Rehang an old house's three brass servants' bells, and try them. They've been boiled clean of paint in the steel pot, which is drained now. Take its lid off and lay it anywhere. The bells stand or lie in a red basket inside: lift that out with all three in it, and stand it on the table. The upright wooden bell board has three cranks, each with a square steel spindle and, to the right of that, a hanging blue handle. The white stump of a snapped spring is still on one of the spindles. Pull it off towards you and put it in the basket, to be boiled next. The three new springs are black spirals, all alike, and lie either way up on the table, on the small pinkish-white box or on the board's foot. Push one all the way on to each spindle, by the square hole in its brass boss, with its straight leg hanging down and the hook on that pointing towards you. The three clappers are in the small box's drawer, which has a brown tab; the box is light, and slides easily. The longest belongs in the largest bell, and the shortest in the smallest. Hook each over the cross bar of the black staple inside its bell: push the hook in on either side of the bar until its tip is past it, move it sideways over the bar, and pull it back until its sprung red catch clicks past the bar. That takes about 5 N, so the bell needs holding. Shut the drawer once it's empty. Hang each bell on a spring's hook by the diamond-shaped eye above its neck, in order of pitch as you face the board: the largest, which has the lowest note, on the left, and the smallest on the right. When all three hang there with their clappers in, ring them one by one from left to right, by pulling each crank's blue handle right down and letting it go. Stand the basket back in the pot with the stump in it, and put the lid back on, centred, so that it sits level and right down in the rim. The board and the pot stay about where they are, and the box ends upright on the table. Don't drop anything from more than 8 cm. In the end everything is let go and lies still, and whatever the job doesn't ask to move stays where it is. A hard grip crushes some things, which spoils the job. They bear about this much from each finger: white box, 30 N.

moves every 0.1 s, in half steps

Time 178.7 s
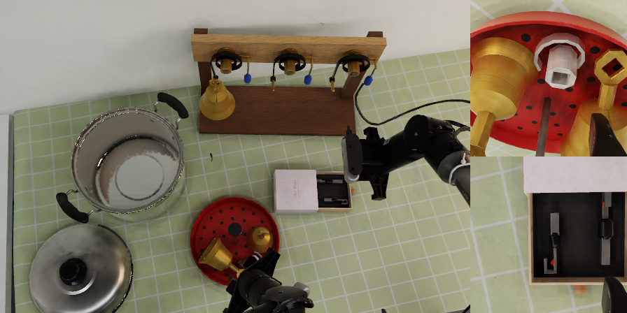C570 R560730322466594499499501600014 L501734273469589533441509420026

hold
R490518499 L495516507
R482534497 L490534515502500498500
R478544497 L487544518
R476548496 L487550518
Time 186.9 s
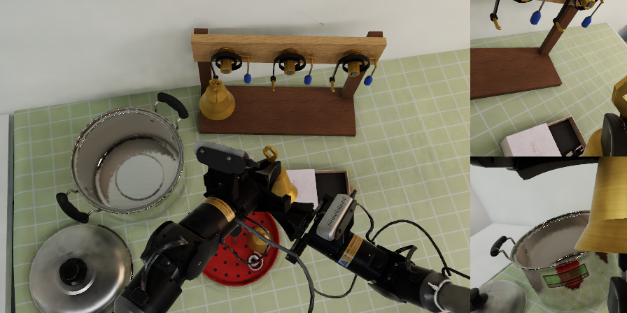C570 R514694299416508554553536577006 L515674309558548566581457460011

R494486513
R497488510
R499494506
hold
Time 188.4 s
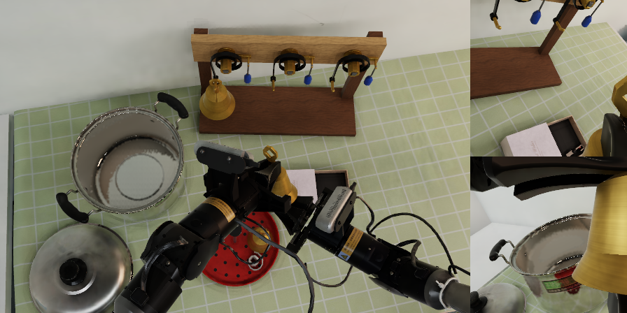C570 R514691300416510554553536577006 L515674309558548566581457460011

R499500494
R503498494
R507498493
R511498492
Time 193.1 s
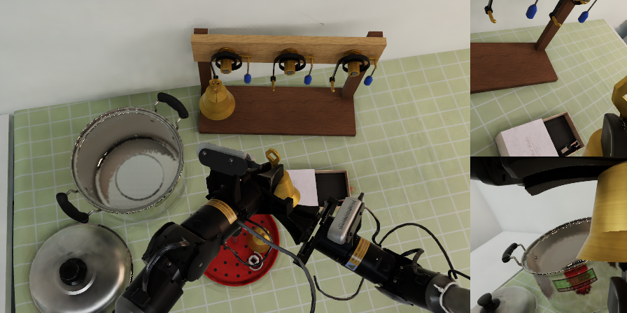C570 R517692296416504554551538577007 L516675308559549564580456460011

R511538483500522474494
R510540485500518474494 L497498504
R508538487499510480494 L495496505
R508536487496504483494 L495496505
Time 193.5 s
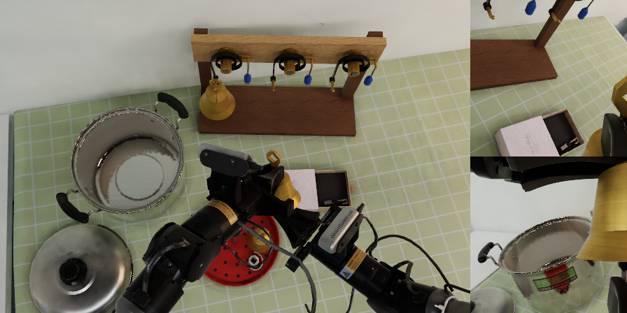C570 R517693296422508563561533572007 L516675308559550564580456460011

R507530491495494491494 L495496505
R505526495493486495494 L495496507
R503522494492480499494 L495496505
R501520492492478501494 L497498504
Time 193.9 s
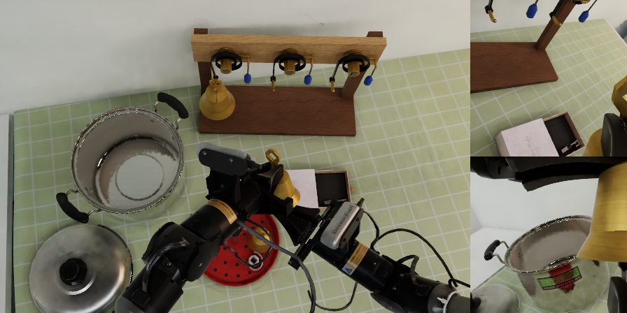C570 R517692297419508557556534575007 L516675308559549564580456460011

R501522490492484499494
R501522490494492497494
R503522492495496495494
R503524492497498493494
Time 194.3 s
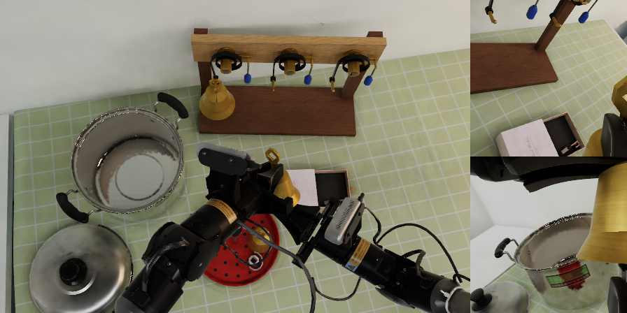C570 R517692297416508554553536577007 L516675308559549565580456460011

R503524492497498493494
R503524492497498493494
R503524492497498493494
R503524492497498493494
R503524492497498493494
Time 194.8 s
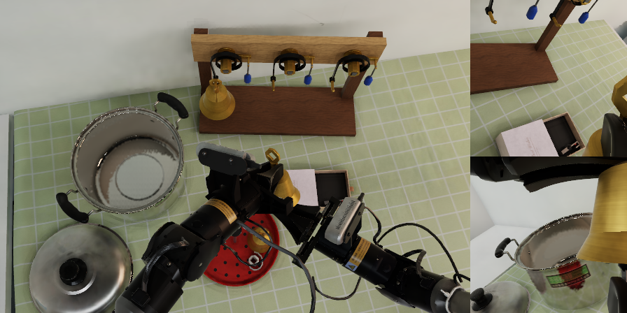C570 R517692297416508554552536577007 L516675308559549565580456460011

R503524492497498495494
R503524492497498495494
R503524492497500493494
R503524490497500493494
R504532484497498493494
R507542481497498493494
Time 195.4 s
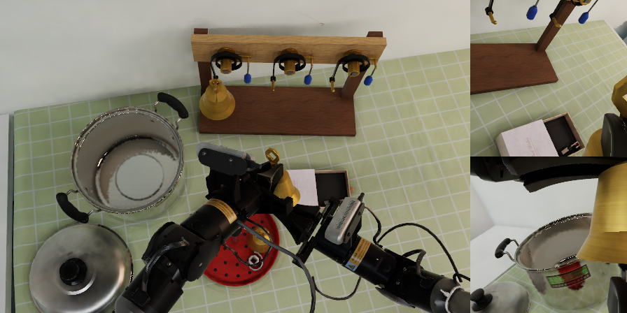C570 R517692297416507554552536577007 L516675308559549565581456460011

R508548475497498493494
R510556471495498493494
R513558470495498491494
R515560470496498489494 L497500504
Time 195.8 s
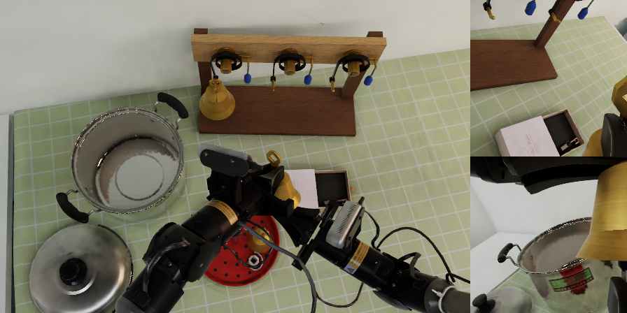C570 R517693296416503555552538577007 L516675307559550563580456460011

R512558471496498487494 L495496505
R512554475496496485494 L493494507
R508538485494496485494 L493492509
R505526495494496485494 L492490511504496499490
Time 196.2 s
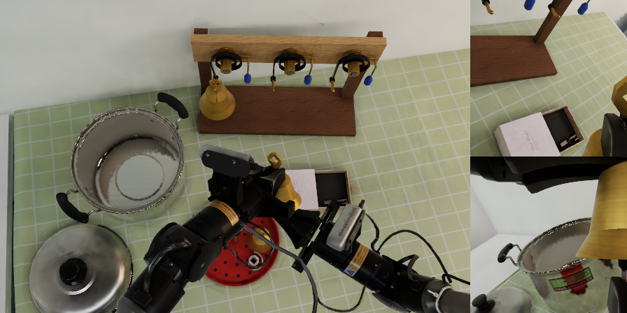C570 R517693295416503555552537577007 L517676307559551563580456460011

R504518501494496485494 L492490511504496499490
R502510502494496485494 L493490509504496499490
R502512498494498489494 L495490507
R503516494495498491494 L497492504
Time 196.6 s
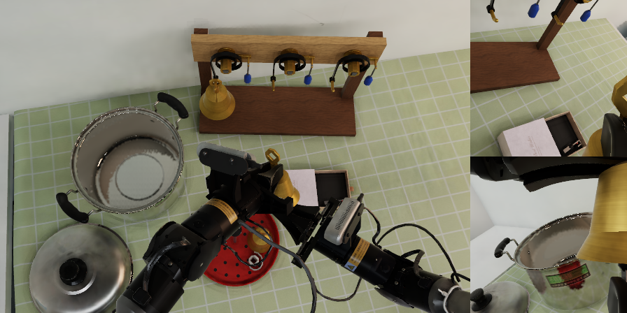C570 R517692297416508554553536577007 L516675308558550565581457461011

R503520490497498493494 L498496500
R503520490497498493494
R503520490497498493494
R503520490497498493494
R503522490497498493494
R505520491497498493494
R505520491497498493494
R503520490497498493494
R503520490497498493494
R503520490497498493494
R505520491497498493494
R504530488495498493494
R502542484491498491494
R505550481490496488494
R509558479490496486494
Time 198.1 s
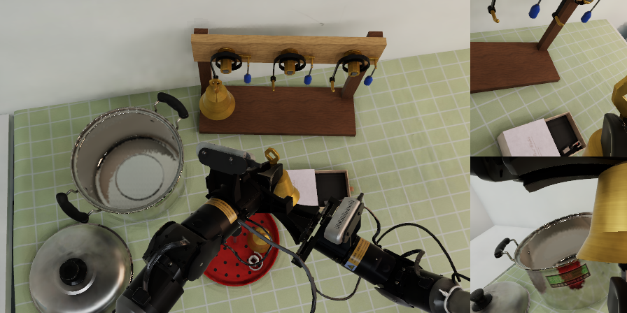C570 R517692297416508554553537577007 L516675309558550565581456461011

R509558481490496486494
R507556483490496486494
R505556482490498486494
R505558482490498484494 L500496502
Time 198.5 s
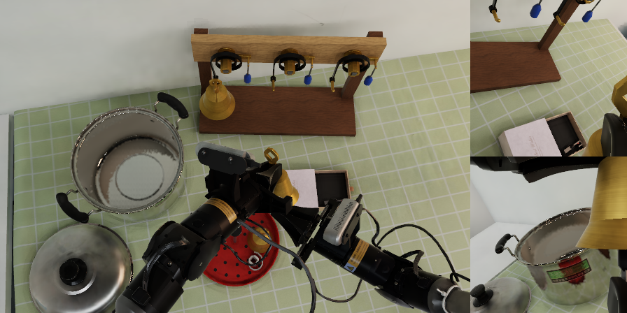C570 R517694296416509553552537577007 L515675309558550565581456461011

R504552484490498486494
R506556485490498484494 L502494498
R507538491494498489494 L502494500
R506518499497500493494 L502494500
R506514501497502495494 L502494498
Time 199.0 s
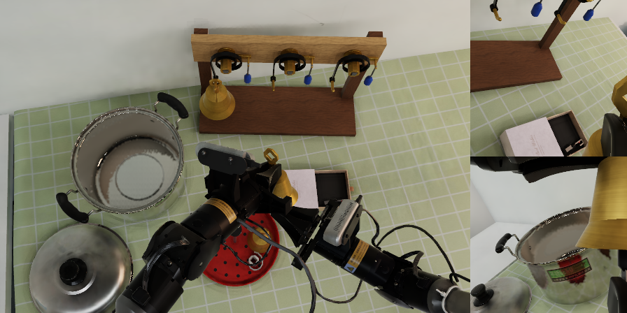C570 R517694296416509553552537577007 L515676309557550565581457461011

R504510499499500496494 L502494500
R504510499 L502496498
R505512497 L502496498
R503514496
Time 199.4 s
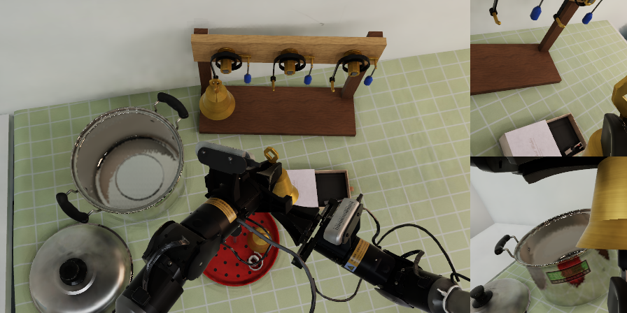C570 R517693296416509553552537577007 L515675309558549565581457461011

R503516494
R503516494
R503514494
R503514496
R505514497
R505514497
R503512496
R503512496
R502510498
R502508498
R500506500
R500504500
R502504500
R500504500
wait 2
R502504502
hold
R500502500500500500516
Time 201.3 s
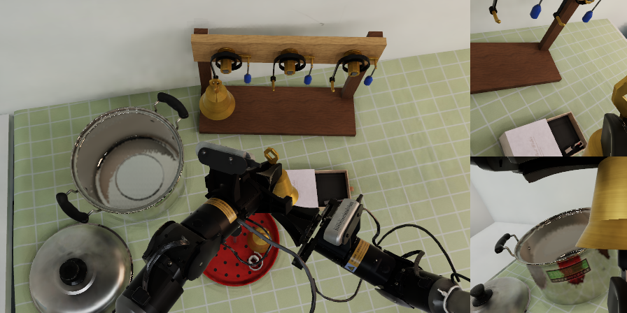C570 R517694296416509553553537577008 L515675309558550565581457461011

R500502500500500500516
R498500502500500500511
R491474509505500509500 L510518487494504501490
R489466508506500511500 L512532486490506502490
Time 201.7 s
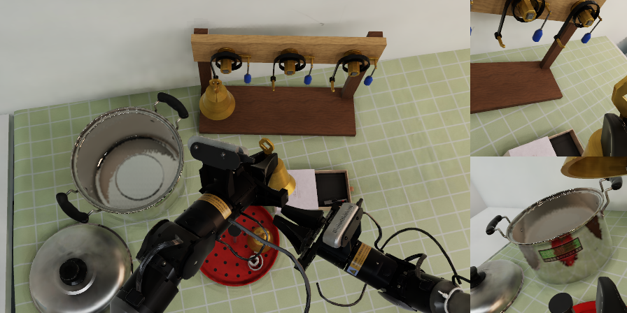C570 R519699295417516553555537575021 L513670311557545569581458460011

R489468506507500509500 L512532486490504502490
R491476505505500509500 L510530487490504502490
R497484504503500505500 L507524491492502501490
R500492502 L505516497
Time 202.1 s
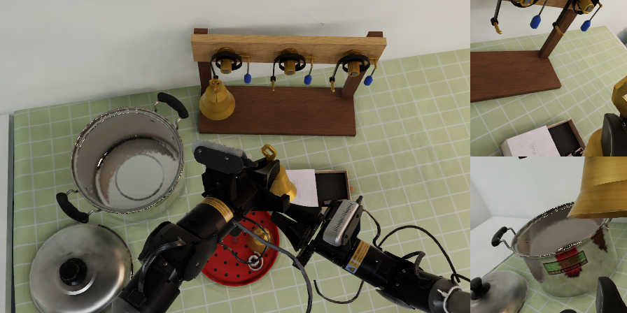C570 R517696296416512553553537576021 L514673309558548566581457460011

L502508500
R518502487 L502504500
R534504473
R549498469502502500500 L497518518506498503490
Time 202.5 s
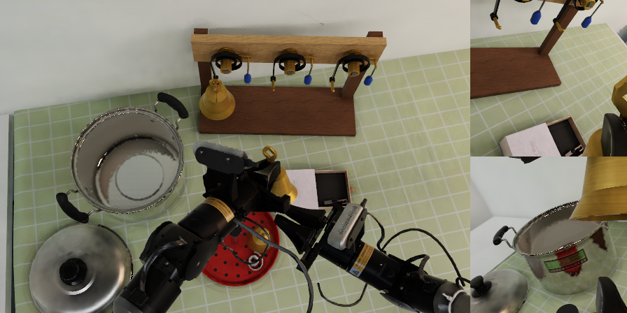C570 R520696294416511553553537576021 L515674309558548566581457460011

R554490474504504501500 L497532536512496504490
R556472488508508503500 L494546556519490505490
R559464499510512501500 L492552568523486507490
R558462505510516501500 L487550575527484508490
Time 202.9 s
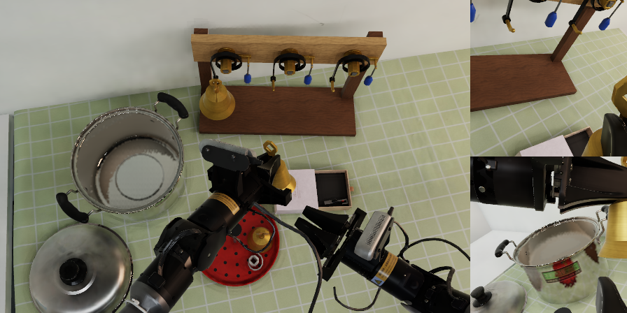C570 R528689292418504557555535576021 L515684316554545571584462460011

R542480502506512499500 L488530555521488505490
R544474506508514497500 L492526551523486507490
R555464514510518499500 L498526554525482510490
R562452519512522500500 L497534564526478514490
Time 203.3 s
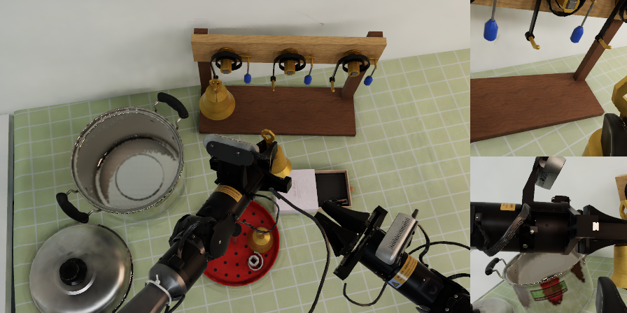C570 R535681293423499563560531574021 L515691325547539579588470463011

R562446521512524502500 L499540561524474516490
R560440521514524502500 L502534557524476516490
R560434521514524502500 L504524555524476516490
R542456514508516501500 L502504541519482509490
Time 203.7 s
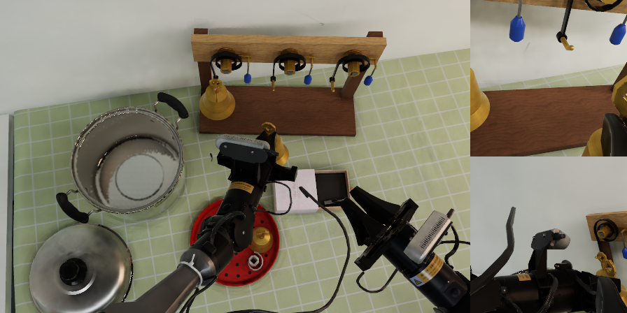C570 R544671297431491572568527568021 L516701334533535588594481472011

R541456512508516501500 L502502539519484511490
R545450511510518501500 L504506541520482513490
R553438512514522504500 L507514546522478515490
R541454510510516501500 L505508533517484511490
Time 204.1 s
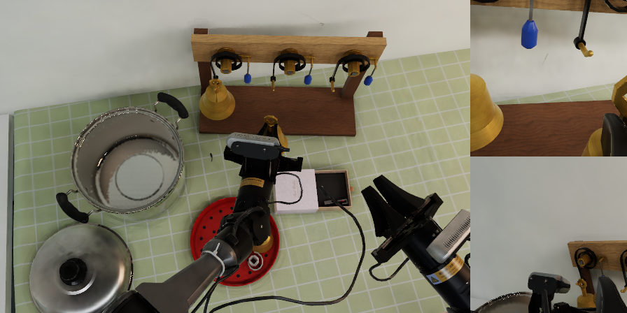C570 R551662298438485577574523563021 L517706340521529593598489481011

R543454510508518501500 L504506531517484511490
R547448509510520503500 L505504533517482511490
R553436508512522504500 L506506539520480513490
R542454506508516503500 L504502527515486510490
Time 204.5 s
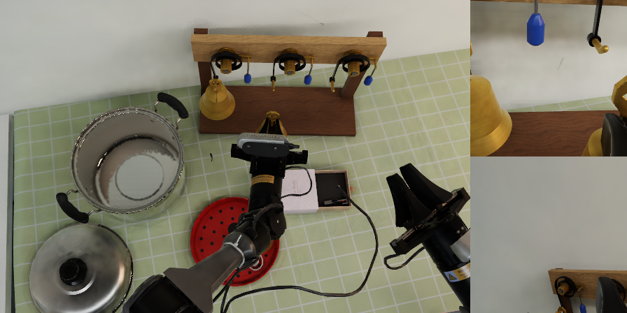C570 R558652300447477582579521557021 L518710345510524596599496490011

R542452506508518503500 L500494530513490508490
R546446505510520503500 L499488536511494506490
R549438507510522501500 L500484542511494506490
R540454504508518503500 L497482534509496505490
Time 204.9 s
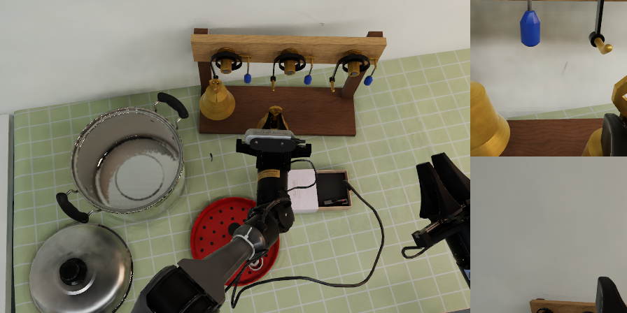C570 R565642301456470585584519551021 L519712350507521597600499493011

R536460503506516503500 L493482531508496503490
R534464503506516503500 L491480531506498503490
R536464503506516503500 L493480531
R532468501504514503500 L494480527
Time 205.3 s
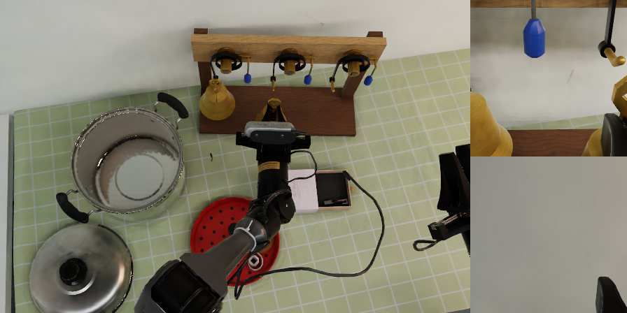C570 R570635301463465586587519545021 L518712354505520598600500495011

R526476500502510502500 L496482524
R518486501502508500500 L500484516
R516490500 L498484512
R514490500500506500500 L499484508
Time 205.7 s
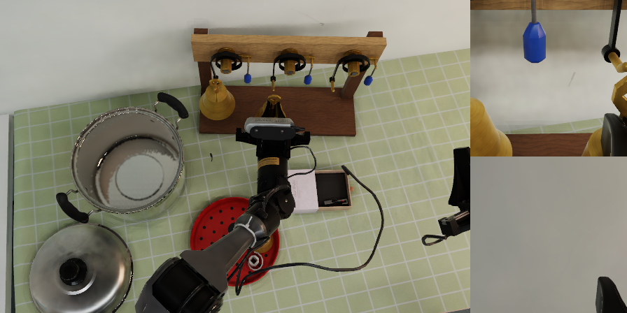C570 R572632302467464587589519542021 L518712355505520598600500495011

R514486500 L499484508
R512488500500506500500 L499482508
R514490500500506500500 L499482508
R512492502 L499484506
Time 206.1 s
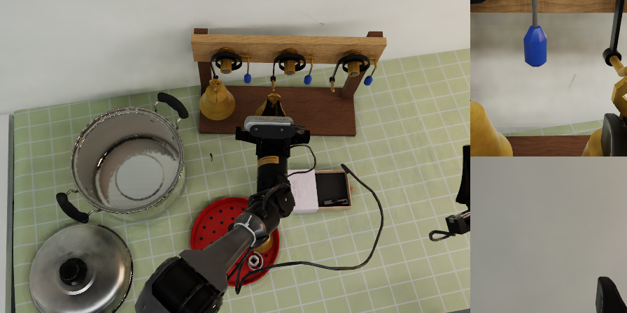C570 R574629301469462587590519540021 L518712356505520598600500495011

R510496501 L500488502
R506502501 L502490500
R504506503 L502492500
R504506503 L502492500
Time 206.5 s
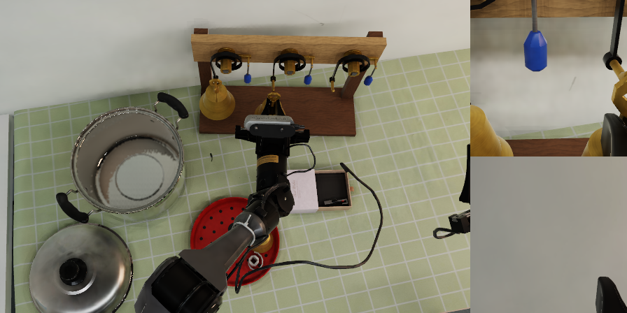C570 R575628301470461587590518539021 L518711356505520598600501495011

R504506503 L500494500
R502504500 L500494500
R502502500 L500494500
L498496500
